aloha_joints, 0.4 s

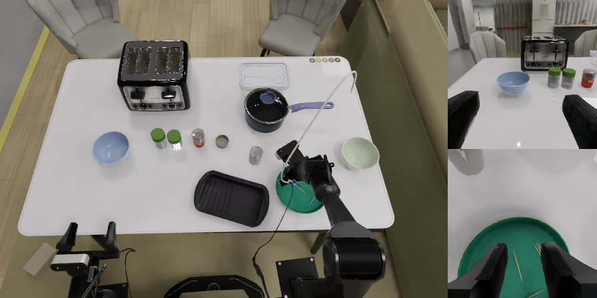R joints -7 92 -54 1 33 -33, 363 -312 92, 40 -2 -92, 45 -86 22, 32. L joints -4 1 3 0 5 2, 186 296 185, 100 -1 -7, -1 -100 -5, 82. Camera 5 -46 975, 45 -3 -89, -6 -100 1
[-0.074, 0.016, 0.051, -0.006, 0.083, 0.039, 1.00, -0.123, 1.611, -0.950, 0.012, 0.573, -0.573, 0.39]

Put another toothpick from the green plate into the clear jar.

[-0.074, 0.016, 0.051, -0.006, 0.083, 0.039, 1.00, -0.173, 1.747, -1.066, 0.009, 0.822, -0.711, 0.39]
